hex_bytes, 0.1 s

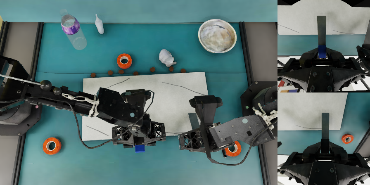R 190 704 47, 3 100 0, 100 -3 7, 25. L -3 693 48, 5 98 -19, 100 -4 8, 27. Camera 792, -1 96 29, 100 1 0

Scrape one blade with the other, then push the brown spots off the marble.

7A780080980A8007EFFFF7B07FC81A7FB7F880AFFF
